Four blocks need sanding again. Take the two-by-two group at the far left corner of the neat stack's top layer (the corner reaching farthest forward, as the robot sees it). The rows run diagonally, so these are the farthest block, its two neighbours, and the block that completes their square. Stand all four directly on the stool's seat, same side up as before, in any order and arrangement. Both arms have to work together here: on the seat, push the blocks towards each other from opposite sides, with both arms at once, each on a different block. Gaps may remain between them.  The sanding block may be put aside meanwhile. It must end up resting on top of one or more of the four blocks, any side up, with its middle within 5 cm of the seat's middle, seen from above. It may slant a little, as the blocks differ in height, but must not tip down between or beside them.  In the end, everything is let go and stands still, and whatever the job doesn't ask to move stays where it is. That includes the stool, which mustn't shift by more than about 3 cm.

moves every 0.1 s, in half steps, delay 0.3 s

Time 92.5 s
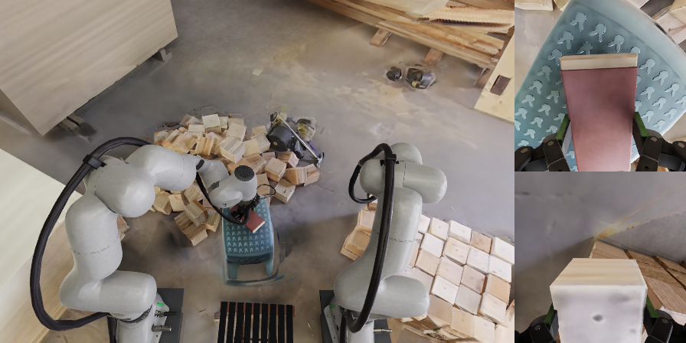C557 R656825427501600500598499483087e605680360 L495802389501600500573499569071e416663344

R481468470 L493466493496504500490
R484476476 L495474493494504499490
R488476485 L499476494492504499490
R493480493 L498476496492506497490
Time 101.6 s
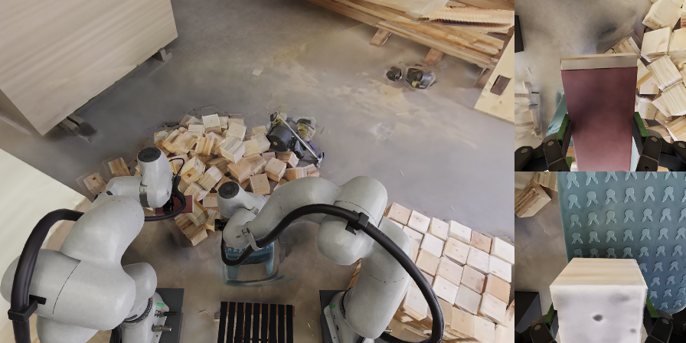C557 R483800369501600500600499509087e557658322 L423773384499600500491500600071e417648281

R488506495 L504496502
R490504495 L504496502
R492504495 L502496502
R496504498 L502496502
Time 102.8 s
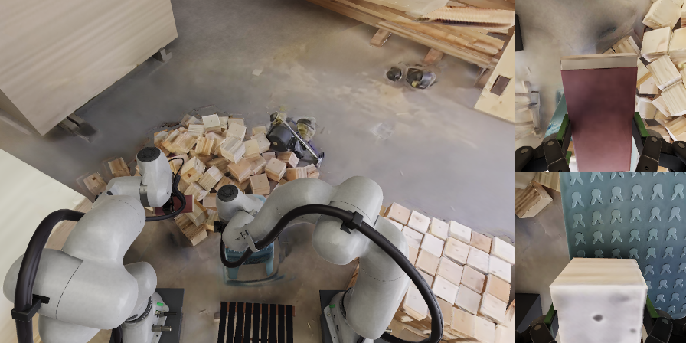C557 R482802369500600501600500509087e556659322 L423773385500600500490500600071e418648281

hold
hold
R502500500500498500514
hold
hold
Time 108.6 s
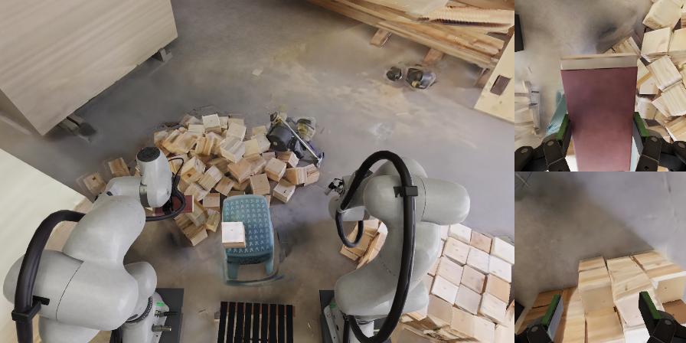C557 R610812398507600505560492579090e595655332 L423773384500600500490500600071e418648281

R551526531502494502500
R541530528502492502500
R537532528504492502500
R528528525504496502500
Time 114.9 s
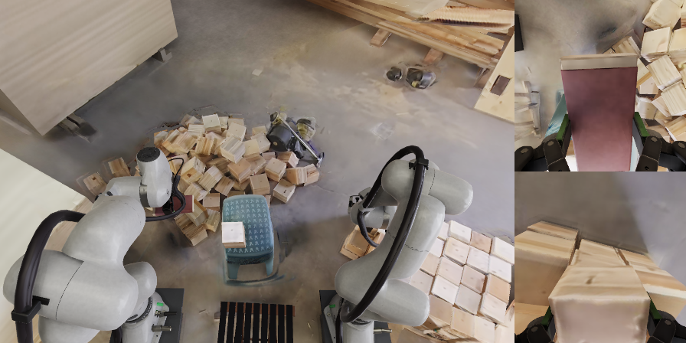C557 R638839399505600504523495597090e618676353 L423773384500600500490500600071e418648281

R498490498
R496494498
R494498495
R494502495
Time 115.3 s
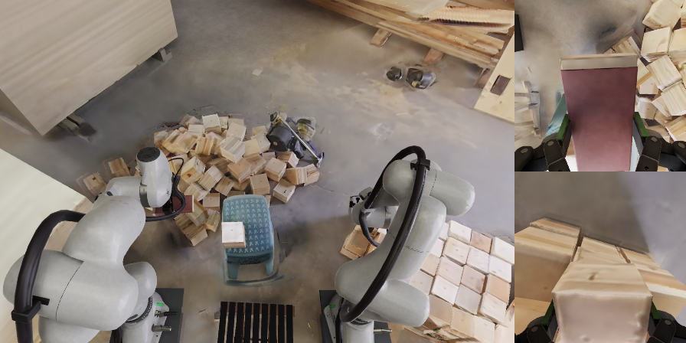C557 R639838399505600503522495597090e618675352 L423773384500600500490500600071e418648281

R494502495
R496502498
hold
hold
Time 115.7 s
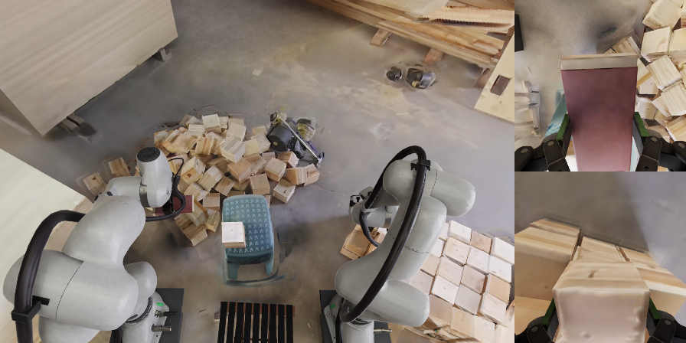C557 R638838398505600503523496597090e618674351 L423773384500600500490500600071e418648281

hold
R498500500500500500460
R498500500500500500460
R498500500500500500460
R500502498500500500460
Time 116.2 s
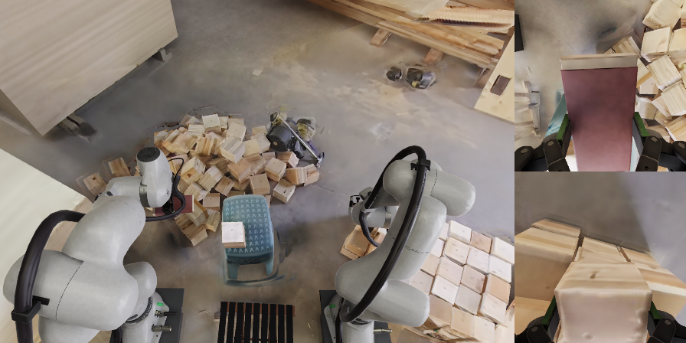C557 R638838398505600503523496597089e618674351 L423773384500600500490500600071e418648281

R500502498500500500460
R500502498500500500460
hold
hold
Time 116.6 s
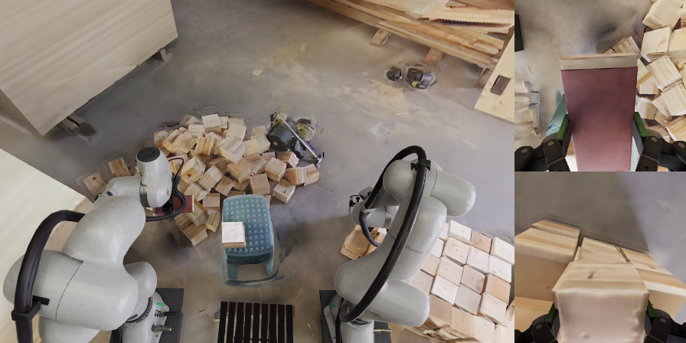C557 R638838399505600503523496597085e618674351 L423773384500600500490500600071e418648281

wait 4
R500472498
R500444498
R500414498
R502388502
R506370505
R510364505
R510396503
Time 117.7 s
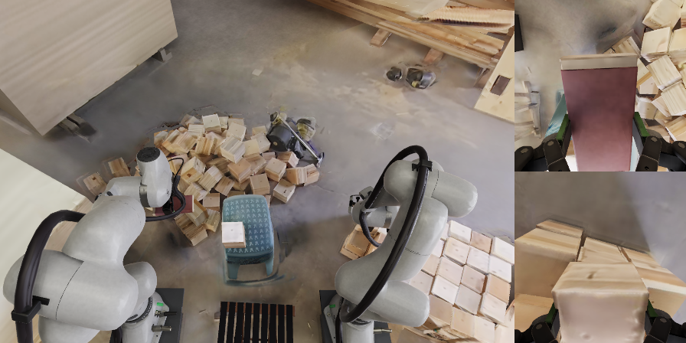C557 R637833398504600503523496597085e617670347 L423773384500600500490500600071e418648281

R510430501
R508462503
R506482505
R507488509
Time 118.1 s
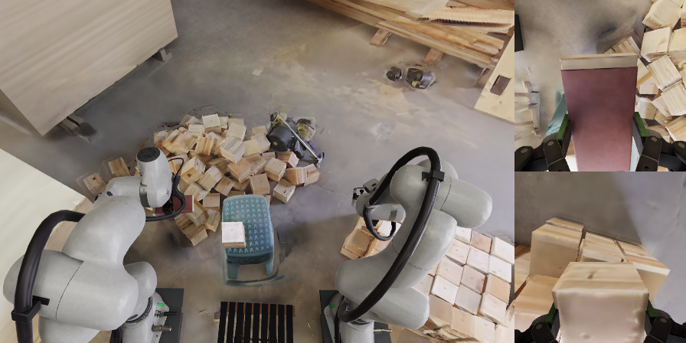C557 R637818398505600503524496597085e614661337 L423773384500600500490500600071e418648281

R509488511
R509488511
R509488511
R505490511
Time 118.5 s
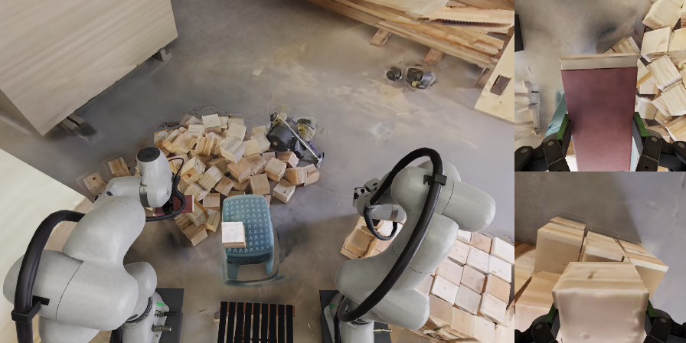C557 R637817397505600503523496597085e614659335 L423773384500600500490500600071e418648281

R501494506
hold
hold
hold
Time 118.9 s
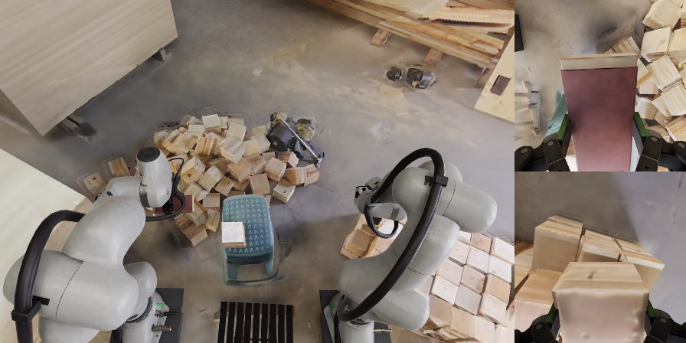C557 R638816398505600504523495597085e614659334 L423773384500600500490500600071e418648281

hold
R470494497500510500490
R443486492500520502490
R417478489500530502490
R399472484500536502490
R393466481502538502490
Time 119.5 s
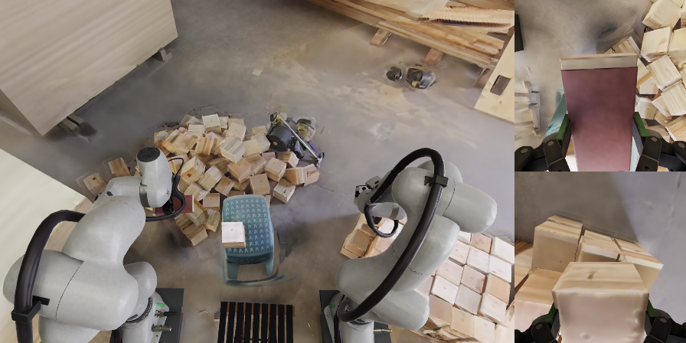C557 R637816399504600503525496597085e612658334 L423773384500600500490500600071e418648281

R396462477502538502490
R400462476502540502490
R404462476500540502490
R404464478502540502490
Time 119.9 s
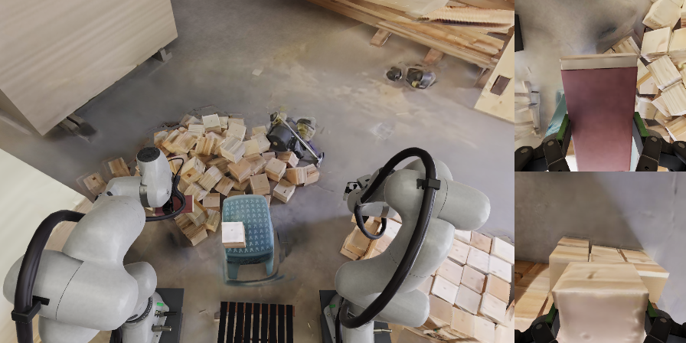C557 R622813398503600503541496591085e606656332 L423773384500600500490500600071e418648281

R404464480502540502490
R404466480502540502490
R406466480502540502490
R406464480502540502490
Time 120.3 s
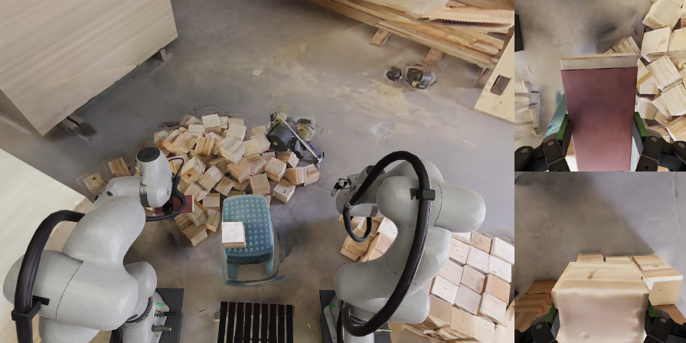C557 R608808396501600502556498583085e599652327 L423773384500600500490500600071e418648281

R406464480502540502490
R405464482502540502490
R407464482502540502490
R407464482502540502490
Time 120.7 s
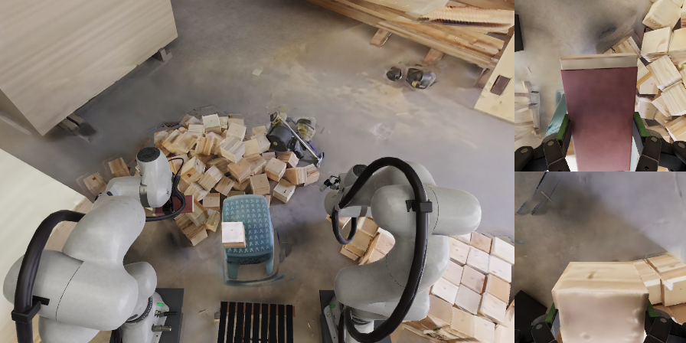C557 R593805394500600501570499571085e594650322 L423773384500600500490500600071e418648281

R407466484502540502490
R407466484504540500490
R407466486504540500490
R407466484504540502490
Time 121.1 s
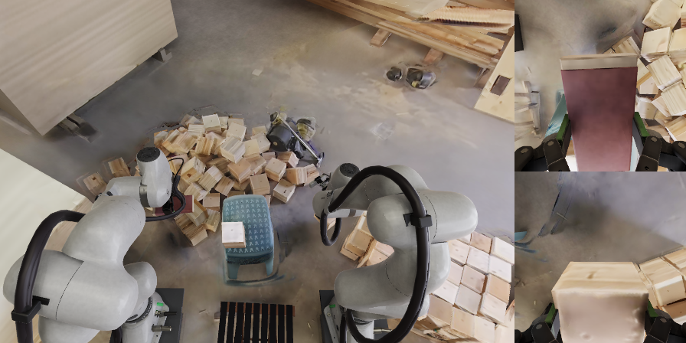C557 R579800392498600501582501557085e590648316 L423773384500600500490500600071e418648281

R407466486502540502490
R409464487502540502490
R406464490504540502490
R404464494504540504490
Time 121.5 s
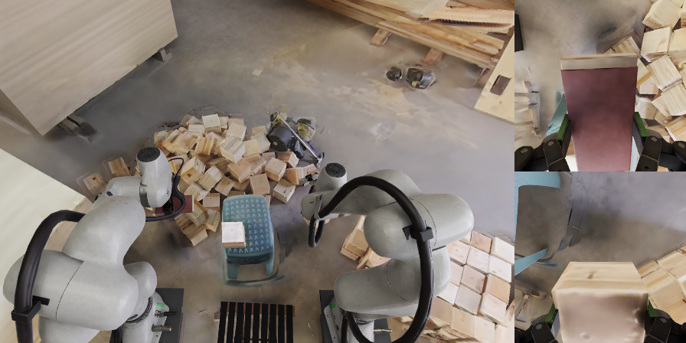C557 R565797389497600502591502542085e587647312 L423773384500600500490500600071e418648281

R402464494504542504490
R402468492502538504490
R401470488502536502490
R401476482502524502490
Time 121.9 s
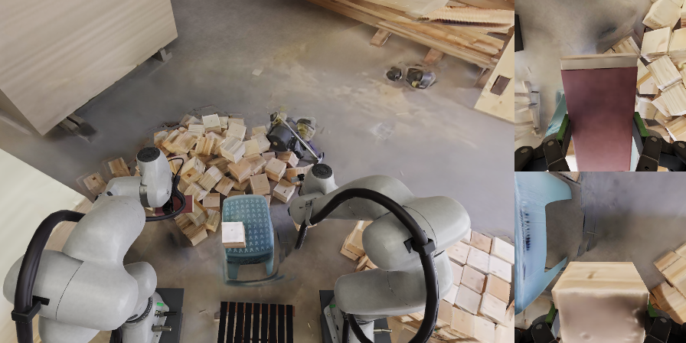C557 R552793387496600503597503525085e584647308 L423773384500600500490500600071e418648281

R400478478502516502490
R402482474502510500490
R402486472502508500490
R403490470502506500490
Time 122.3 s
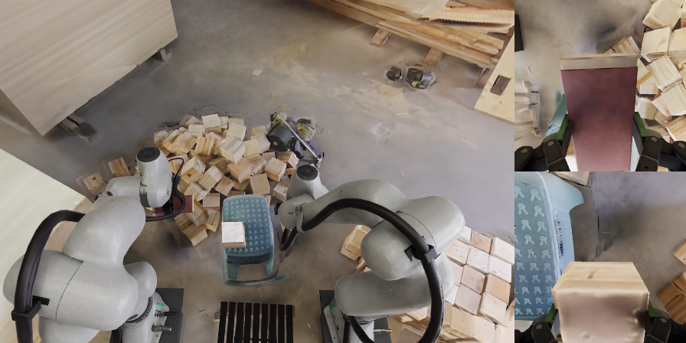C557 R538790383496600503599504513085e582647306 L423773384500600500490500600071e418648281

R405492470502506500490
R408506473
R414518477
R433522489
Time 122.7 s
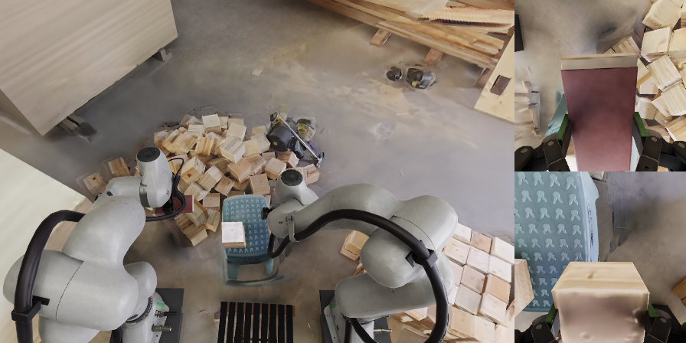C557 R525789376495600503599505512085e580647305 L423773384500600500490500600071e418648281

R446538498
R457548508
R463554512
R467548513
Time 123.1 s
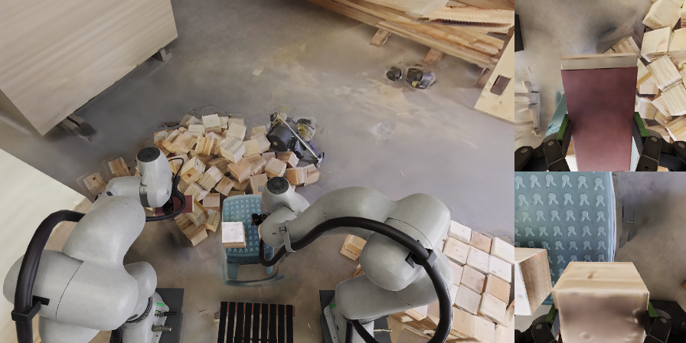C557 R517790371497600504599503511085e578647306 L423773384500600500490500600071e418648281

R470544515
R474536517
R476532518504504504490
R476528516504504504490
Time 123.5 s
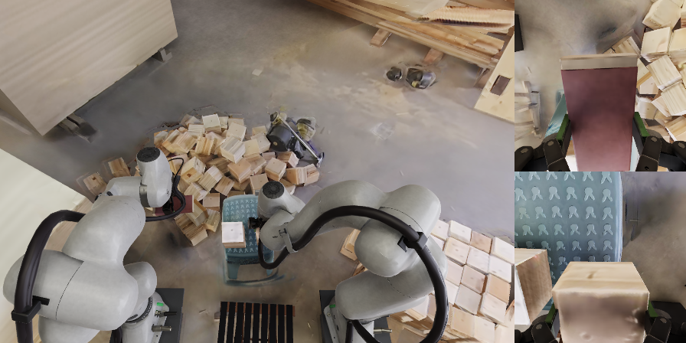C557 R515796370497600503599502511085e577649313 L423773384500600500490500600071e418648281

R476528514
R476528514
R476530514
R476528514
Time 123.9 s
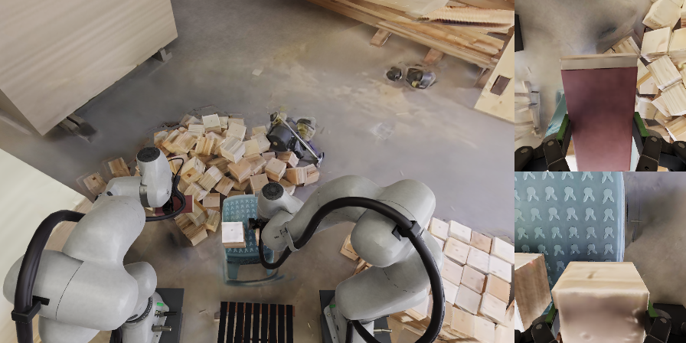C557 R515798371497600503599503511085e577650317 L423773384500600500490500600071e418648281

R477522512
R477518512
R477514512
R478512514
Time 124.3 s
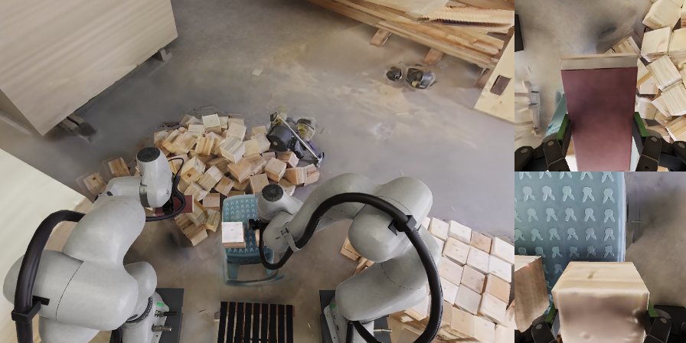C557 R515801371497600503599503511085e576651319 L423773384500600500490500600071e418648281

R479512512
R481512510
R485510505
R492506503
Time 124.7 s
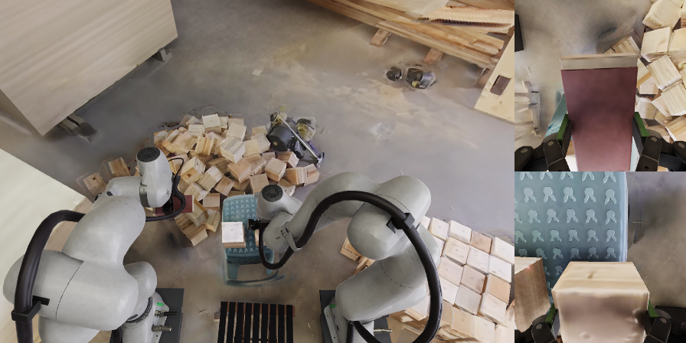C557 R514801372496600504599503510085e576651321 L423773384500600500490500600071e418648281

R496502502
hold
hold
hold
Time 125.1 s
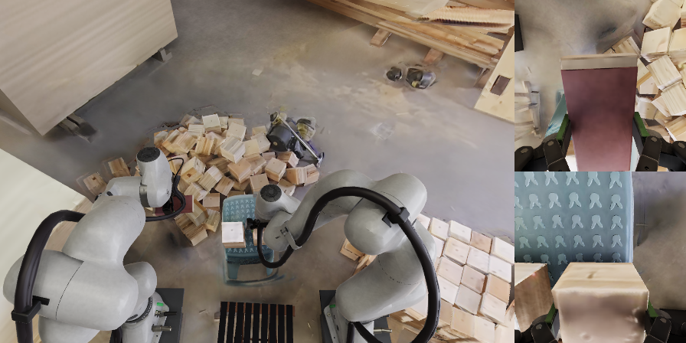C557 R513802373496600504599504510085e575652323 L423773384500600500490500600071e418648281

R498500498500500500514
R502500498500498500505
R504500498500498498505
R506500497
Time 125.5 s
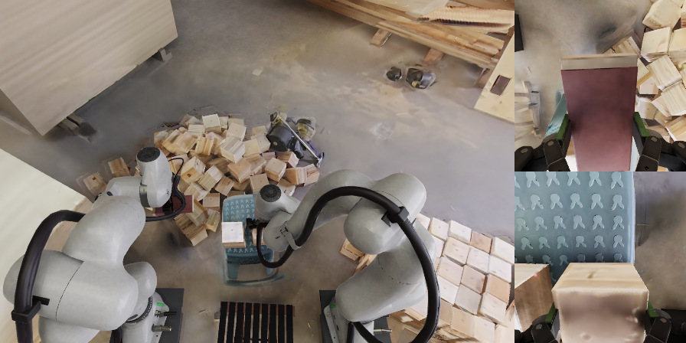C557 R512802373495600504599505509085e575652323 L423773384500600500490500600071e418648281

R506500497
R506500497
R506500497
R506500497
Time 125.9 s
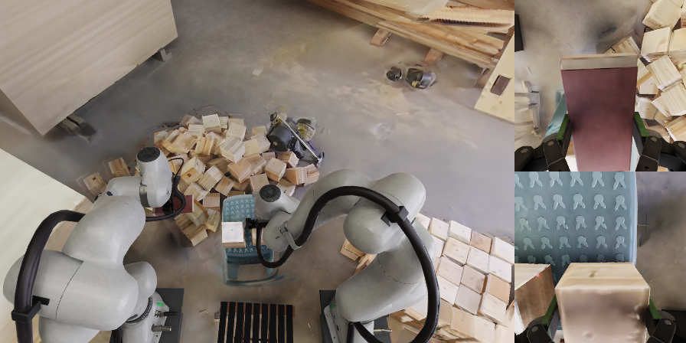C557 R511802373495600505599505510090e575652323 L423773384500600500490500600071e418648281

R506500497
R506500497
R506500499
R506474499
R504448500
R510422501
R516402506
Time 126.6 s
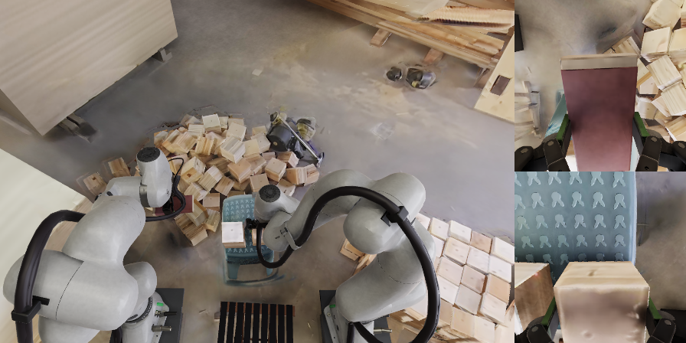C557 R512803372496600504599504510090e575652322 L423773384500600500490500600071e418648281

R545418511502492502500
R573442516502488504500
R595472516500484504500
R609494515500484504500
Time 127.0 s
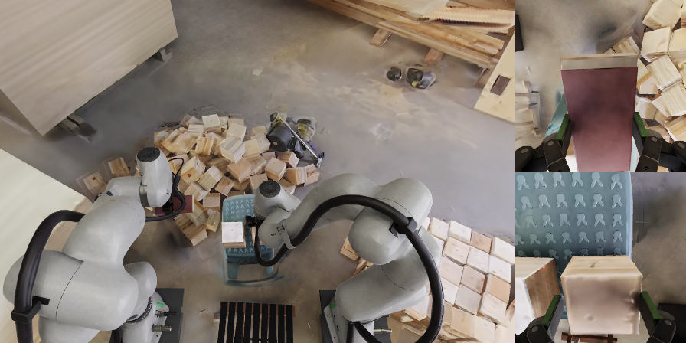C557 R512794373496600503599504510090e577650315 L423773384500600500490500600071e418648281

R611504515498484504500
R607506517499484506500
R603504519499484506500
R600502520501484506500
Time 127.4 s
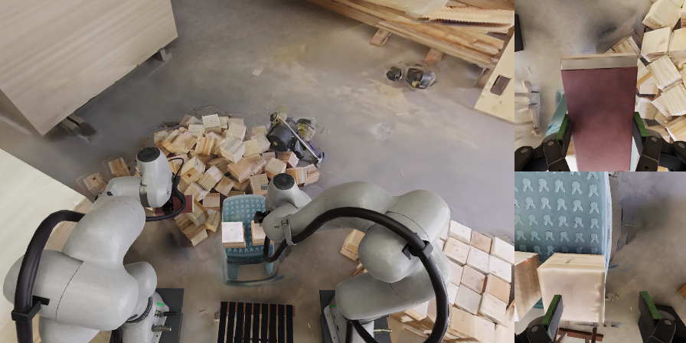C557 R525792375495600501598505517090e580647308 L423773384500600500490500600071e418648281

R600502520501486506500
R600500520503486508500
R600500520503486508500
R600500520503484508500
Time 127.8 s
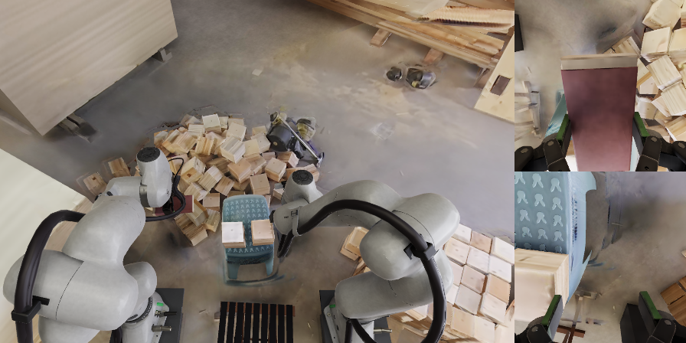C557 R540794378494600498597507525090e582647308 L423773384500600500490500600071e418648281

R600502520503484506500
R599502518501484506500
R599502518501484506500
R597504516501484508500
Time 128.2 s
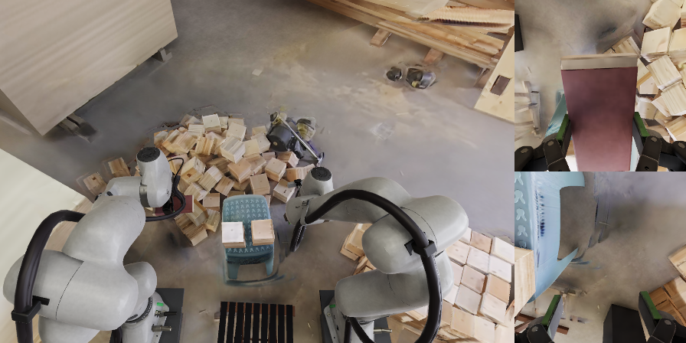C557 R554796381492600496594509532090e585647308 L423773384500600500490500600071e418648281

R597506516499484508500
R595508516497486508500
R593512516497486508500
R592514520497484508500
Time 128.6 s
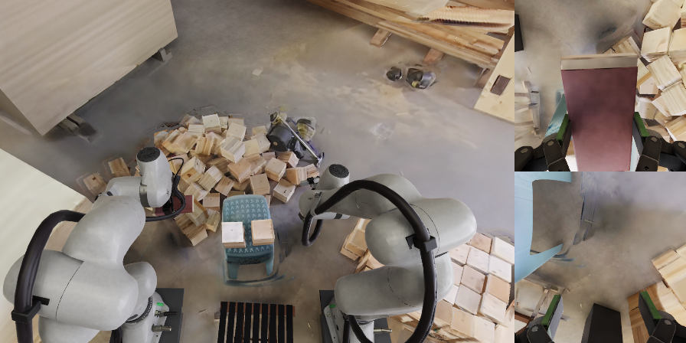C557 R569797385491599496591510539090e588647310 L423773384500600500490500600071e418648281

R592518524497484508500
R594518528495482508500
R595520530495482508500
R597522532495482506500
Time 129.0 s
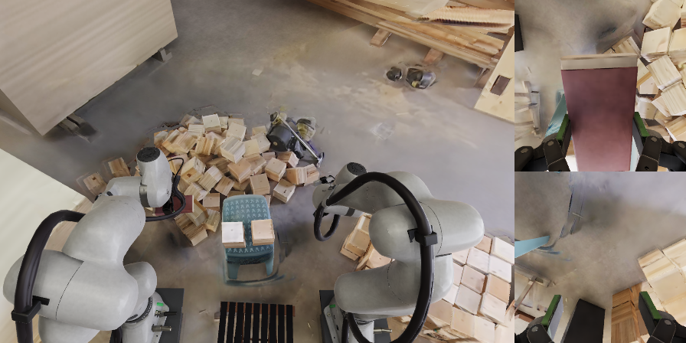C557 R583798386489599494588512545090e591647311 L423773384500600500490500600071e418648281

R599522532495482506500
R599522530495482506500
R600522528495480506500
R600522528497480506500
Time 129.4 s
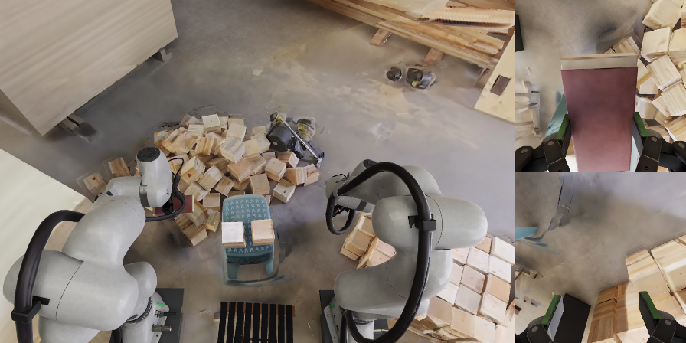C557 R597800389487599492585515551090e594648316 L423773384500600500490500600071e418648281

R602522529497480506500
R602522529495480506500
R602524529495480506500
R602524529495482506500
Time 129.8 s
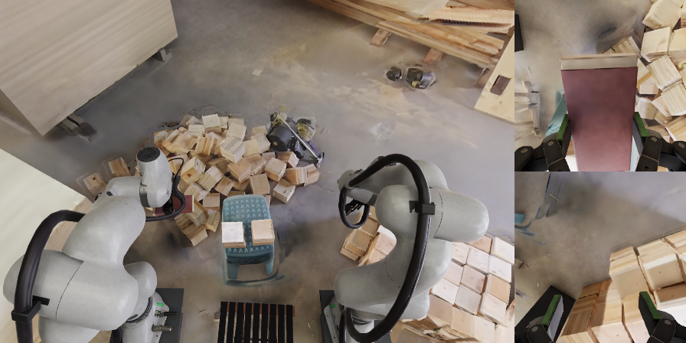C557 R610802392486598489580517557090e598650322 L423773384500600500490500600071e418648281

R602524529497482506500
R602524529497480506500
R602524529495480506500
R602524529495480508500
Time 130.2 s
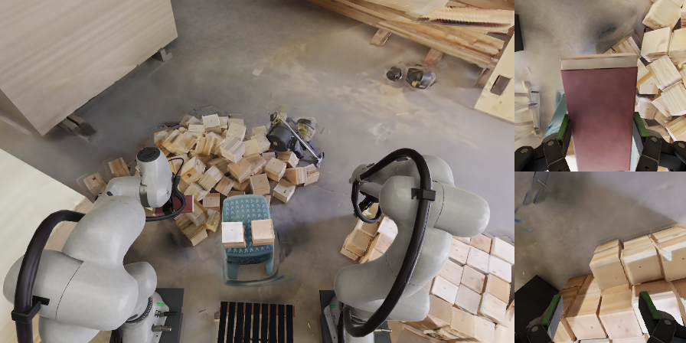C557 R625803395486598486575519563090e603653328 L423773384500600500490500600071e418648281

R602524529495480508500
R602526529497480508500
R604526527497480506500
R602526527497480506500
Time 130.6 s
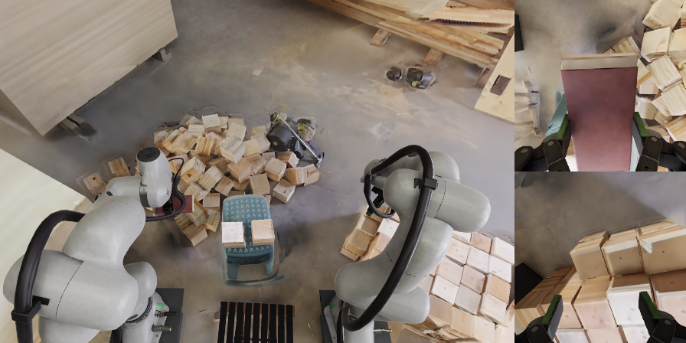C557 R639805398486598483570522568090e608657334 L423773384500600500490500600071e418648281

R602526527497480508500
R602526529497480508500
R604526529497480508500
R604526529497480508500
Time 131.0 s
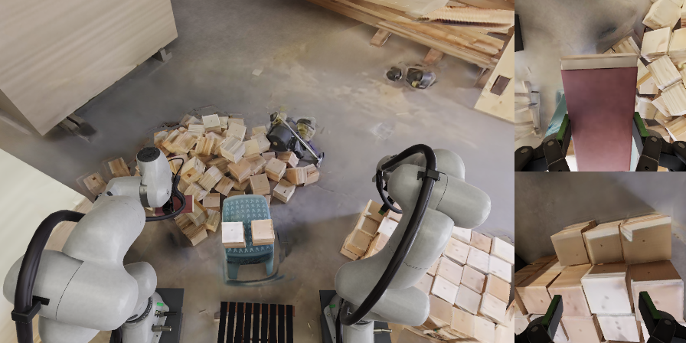C557 R653807400486597481564524573090e614662339 L423773384500600500490500600071e418648281

R574524524497486506500
R566530521497486506500
R556534520499484506500
R554534518499484508500
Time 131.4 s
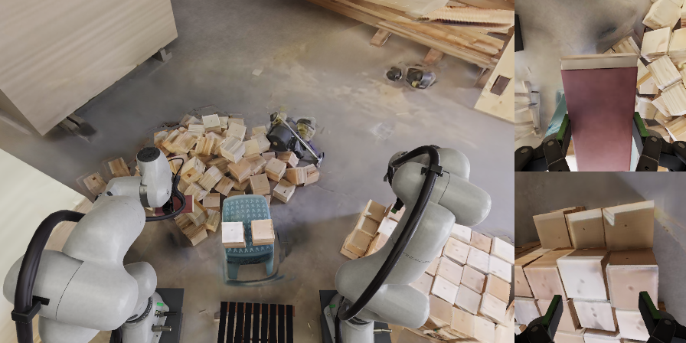C557 R667809403486596478558526577090e620668344 L423773384500600500490500600071e418648281

R543530514499486508500
R533534511499490506500
R523536508501492506500
R515536508502494504500
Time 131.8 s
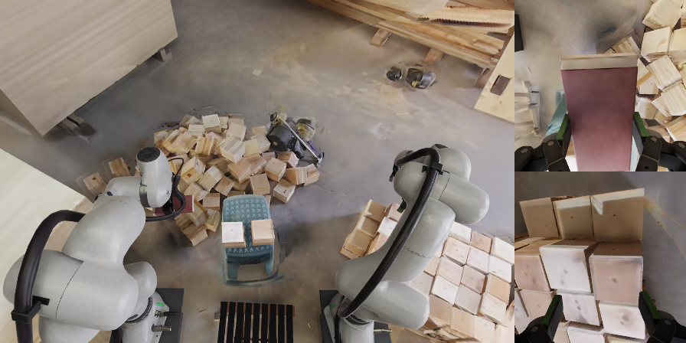C557 R673812405486596476554528579090e624673347 L423773384500600500490500600071e418648281

R513534507502494504500
R513532507502496504500
R515532508504496504500
R517532508504496504500
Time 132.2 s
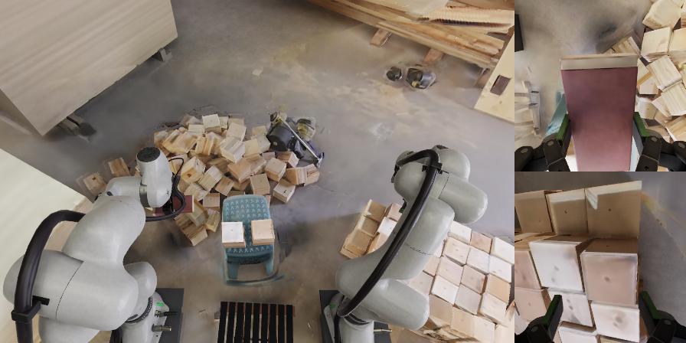C557 R675816405486596475553529579090e626676349 L423773384500600500490500600071e418648281

R517532508504496504500
R515526510506494505500
R511522509506494505500
R509516511506494505500
